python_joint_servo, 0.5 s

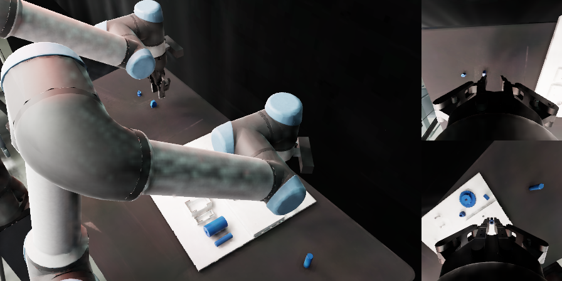R joints -195 -76 112 -126 -90 28, 534 -254 110, -1 -1 -100, -68 -73 1, 11. L joints -191 -70 108 -128 -90 -6, 567 271 93, 0 0 -100, -9 -100 0, 34. Camera 15 -612 967, 45 51 -74, 75 -66 0
right.servo_j([-3.401, -1.323, 1.963, -2.206, -1.578, 0.494])
right.gripper.move(0.011)
left.servo_j([-3.337, -1.226, 1.887, -2.226, -1.577, -0.105])
left.gripper.move(0.034)

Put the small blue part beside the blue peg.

right.servo_j([-3.498, -1.331, 2.007, -2.243, -1.579, 0.396])
right.gripper.move(0.000)
left.servo_j([-3.337, -1.228, 1.885, -2.225, -1.578, -0.105])
